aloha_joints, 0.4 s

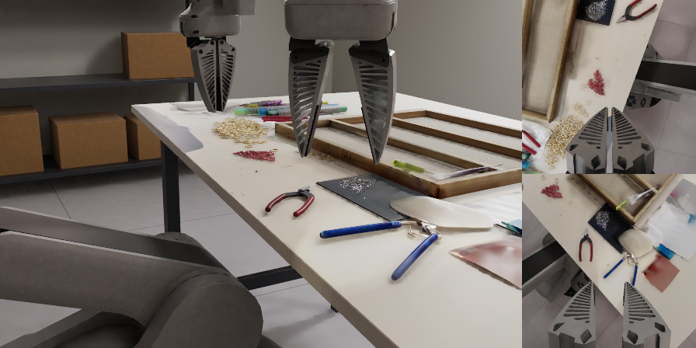R joints 56 -56 -152 -113 101 -58 7, 448 -283 112, 10 10 -99, 67 -74 0, 67. L joints -25 39 117 -104 -61 66 -39, 488 157 89, 1 -2 -100, -97 -25 0, 8. Camera 107 -775 249, 43 86 -27, 89 -45 0
[-0.440, 0.675, 2.037, -1.816, -1.056, 1.150, -0.676, 0.07, 0.974, -0.983, -2.648, -1.967, 1.768, -1.008, 0.115, 0.56]

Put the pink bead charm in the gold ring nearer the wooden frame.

[-0.485, 0.583, 2.119, -1.741, -1.058, 1.073, -0.735, 0.08, 0.978, -0.981, -2.653, -1.970, 1.769, -1.006, 0.115, 0.57]
